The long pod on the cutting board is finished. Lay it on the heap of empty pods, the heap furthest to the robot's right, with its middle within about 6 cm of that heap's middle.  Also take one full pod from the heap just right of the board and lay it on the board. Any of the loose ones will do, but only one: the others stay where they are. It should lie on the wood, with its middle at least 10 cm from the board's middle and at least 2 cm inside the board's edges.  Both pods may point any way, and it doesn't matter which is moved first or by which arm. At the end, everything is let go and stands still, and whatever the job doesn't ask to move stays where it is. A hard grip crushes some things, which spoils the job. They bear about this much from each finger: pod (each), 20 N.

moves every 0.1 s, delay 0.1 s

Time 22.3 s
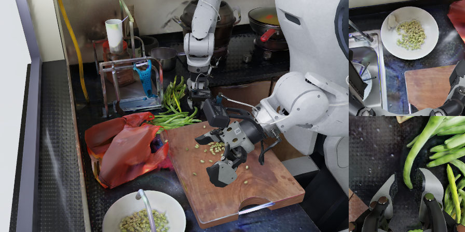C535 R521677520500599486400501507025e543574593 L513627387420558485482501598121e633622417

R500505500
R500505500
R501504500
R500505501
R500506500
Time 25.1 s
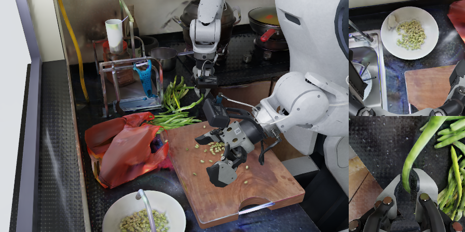C535 R526666522500599486400501507011e549569598 L513627387420558485482501598121e633622417

hold
R504498488500504500500
R508496476501509500500
R515493457501513499500
R519492446501517499500
R522492439500517499500
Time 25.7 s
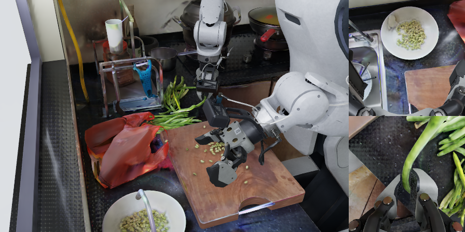C535 R529664512498599489403500526011e542573591 L513627387420558485482501598121e633622417

R524492438501517498500
R521504442501519498500
R518516446501521499500e485536443
R515523466501515498500
R511524479500509498500
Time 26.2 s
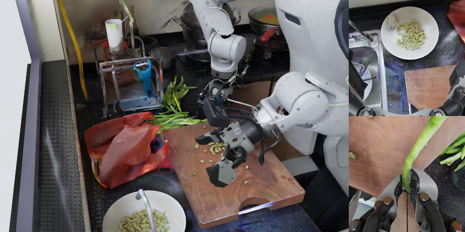C535 R537665489495600493418500557011e530586569 L513627387420558485482501598121e633622417

R504515493501505499500
R502506497
hold
hold
hold
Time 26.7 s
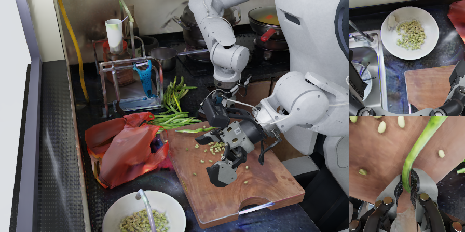C535 R539671484497600494422501563011e530592563 L513627387420558485482501598121e633622417

hold
R500500500500501501517
R500500500500501501517
R501486501500500500512
R501473502
R498457508
